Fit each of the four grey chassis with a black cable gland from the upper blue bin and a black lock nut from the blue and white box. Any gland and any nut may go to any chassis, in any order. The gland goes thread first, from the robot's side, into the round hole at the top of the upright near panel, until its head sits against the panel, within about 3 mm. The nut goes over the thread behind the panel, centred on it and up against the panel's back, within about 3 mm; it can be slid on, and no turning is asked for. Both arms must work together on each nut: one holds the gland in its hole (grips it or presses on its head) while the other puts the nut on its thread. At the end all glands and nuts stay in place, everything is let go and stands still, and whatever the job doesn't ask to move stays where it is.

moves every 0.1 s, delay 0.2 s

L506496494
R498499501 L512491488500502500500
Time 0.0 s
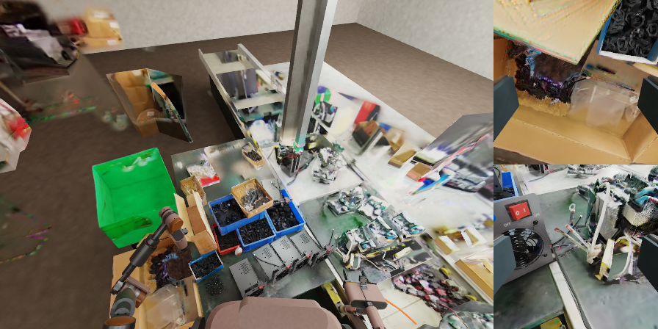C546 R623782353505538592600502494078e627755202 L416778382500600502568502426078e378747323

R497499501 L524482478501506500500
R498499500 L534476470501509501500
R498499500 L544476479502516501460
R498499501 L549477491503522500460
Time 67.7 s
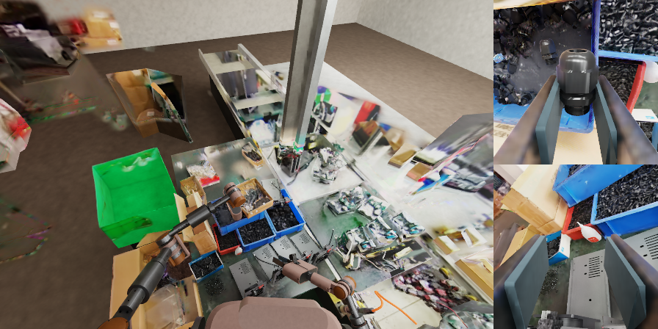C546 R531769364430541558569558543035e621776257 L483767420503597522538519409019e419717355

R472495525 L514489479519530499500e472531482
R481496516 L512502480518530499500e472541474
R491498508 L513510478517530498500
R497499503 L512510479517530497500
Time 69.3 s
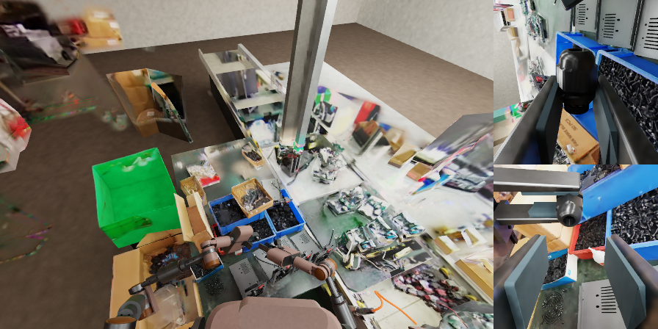C546 R517767377429541558569558543035e609776274 L511767388569558544451581468019e392756321

hold
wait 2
R496501504
R491501509
R490500512
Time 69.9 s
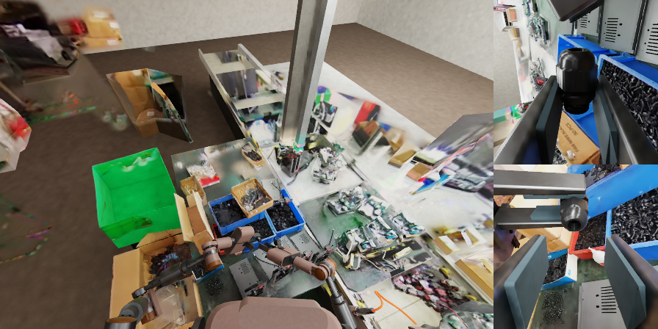C546 R517767377429541558569558543035e609776274 L513767388569557544452582468019e395758319

R490499513
R493500510
R495500506e502498512
R498499503500500499477e504498508
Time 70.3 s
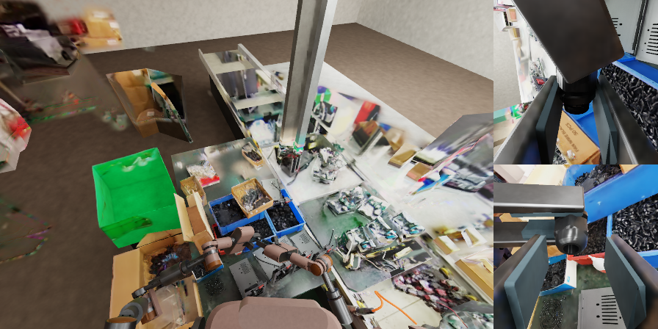C546 R514767382429541558569558543035e607775278 L513767388569557544452582468019e395758319

R499499501500500499477
R500500500500500500490
R500500500500500500490
R500500500500500500490
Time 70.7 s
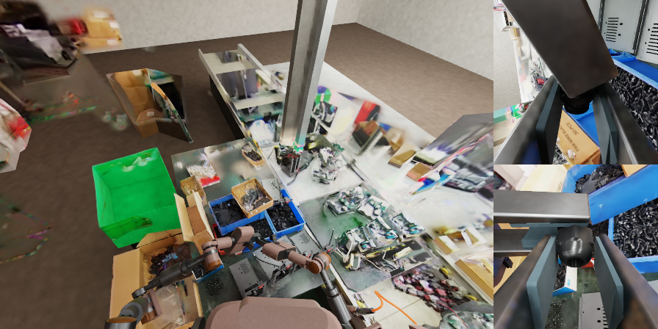C546 R513767383430541558569558543023e607775280 L512767388569557544452582468019e395758319

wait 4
L500500500500500500514
L500500500500500500514
L500500500500500500506
hold
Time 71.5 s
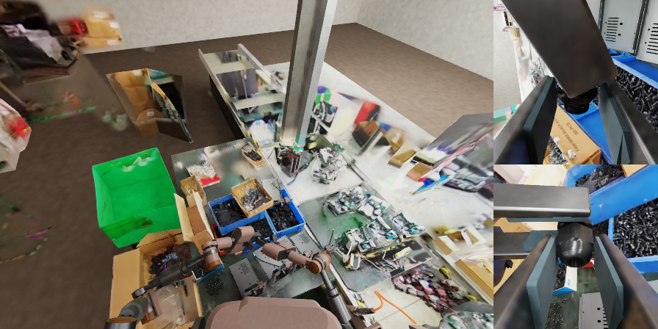C546 R513767383430541558569558543023e607775280 L512767388569557544452582468030e395758319

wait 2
R501500500 L499500499
R502501499 L498499499
R512502497 L491496497499498498500
R521503494 L483493495499497497500e494509483
R538505489 L479499493496490490500e498523459
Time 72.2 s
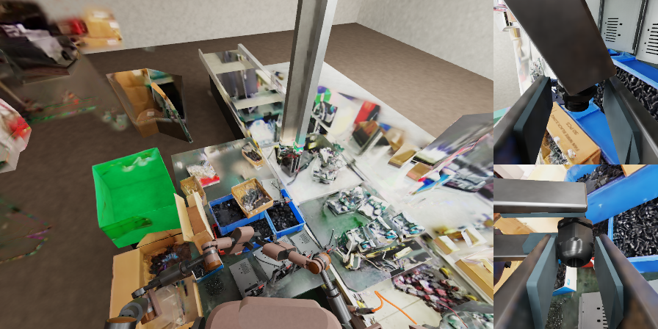C546 R513767383430541558569558543023e609775280 L512766387569557544453582468033e394759317

R551506485500501500490 L479506492493483483500
R559508484 L480515489492479479500
R560509483500502500490 L481519489491476476500
R560509483 L481522488490475475500
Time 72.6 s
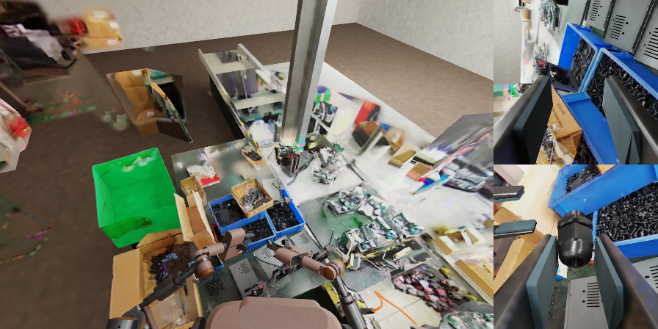C546 R529769377430541558569558543023e621775272 L504766385570548552474586455033e394767300

R560509483 L481522488490475476500e542515410
R560509483500502499490 L481522488490475476500e548505415
R559511482 L481522488491475476500
R549520480 L480522489490475476500
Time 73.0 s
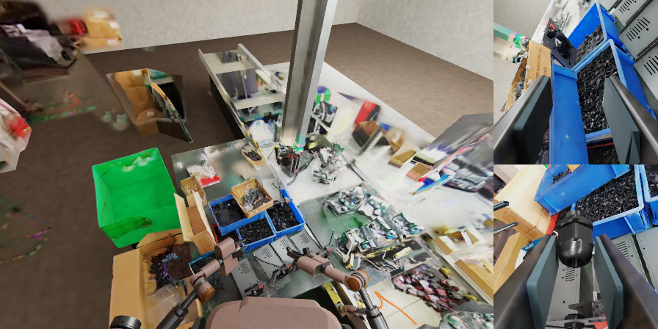C546 R552772369430541559570558542023e641772258 L496773382563533571523579443033e408776264

R540529479 L479522489490475476500e564480438
R525537483 L471521488487475478500e559475451
R513541487 L465521487485475481500
R503531496 L456518487483475482500
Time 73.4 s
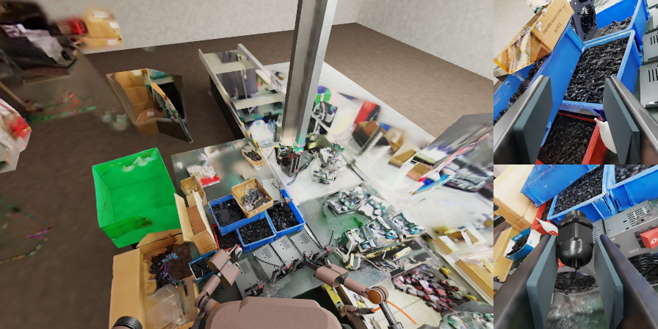C546 R571780362432541561571556542023e655764243 L487781378545527585566554448033e430772236

R497521502 L453518486482477485500
R496509504 L451517487481477486500
R497503504 L451516487481477485500e493504504
R499500502 L453517490484477487500
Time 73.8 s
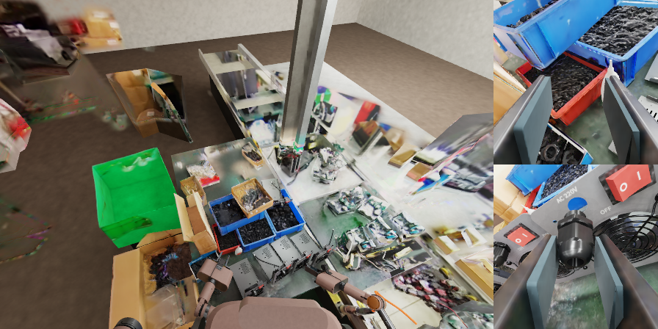C546 R572791360432542560571557541023e655763239 L469789373522543588592521467033e440766227

L454519493487478489500
L460526499495480494500e495504505
L465531504501481500500e492503502
L479530504501489503500
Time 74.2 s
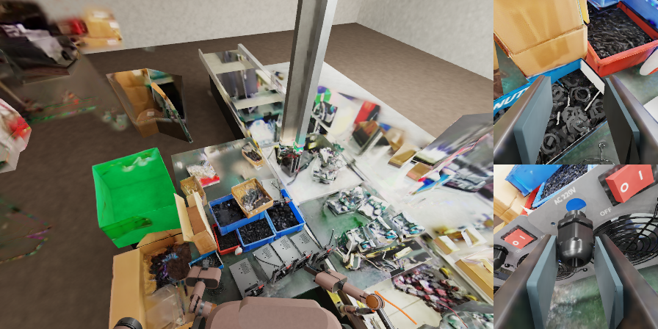C546 R572791361432541560571557541023e654764240 L450797370503559581600498498033e440767229

L487523503501494503500
L494514502501497501500e486505504
L498508501e475508505
L499503501
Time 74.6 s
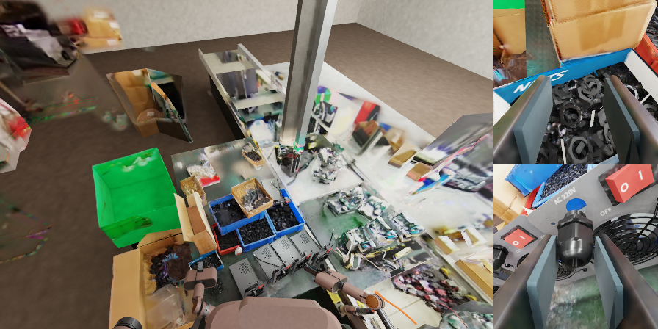C546 R572791361432541560571557541023e654764240 L442808372489557581599498514033e439767229

hold
hold
hold
L498508503
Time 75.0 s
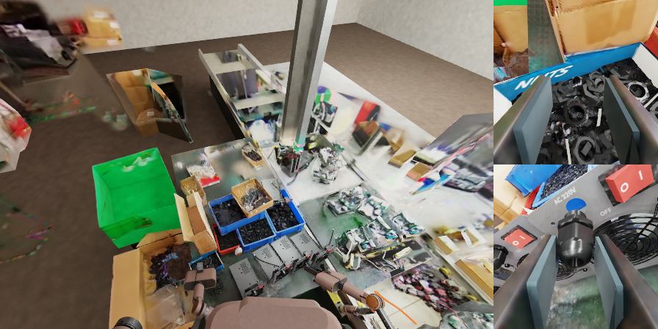C546 R572791361432541560571557541023e654764240 L441809372489557581599500514033e433769231

L497517506
L498518504e475507510
L499515501e469508509
L499510501
L500507501
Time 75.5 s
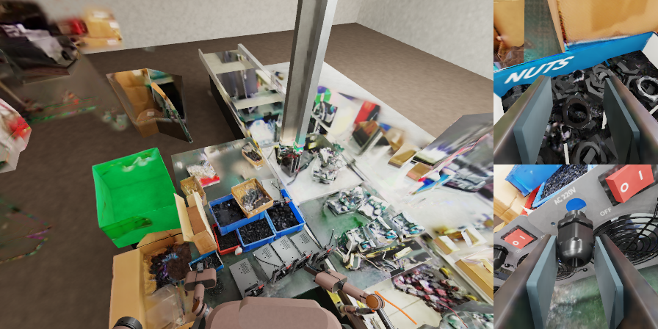C546 R572791361432541560571557541023e654764240 L440815373489557581599498515033e429770233

L500504500e485503505
Le485503505
hold
hold
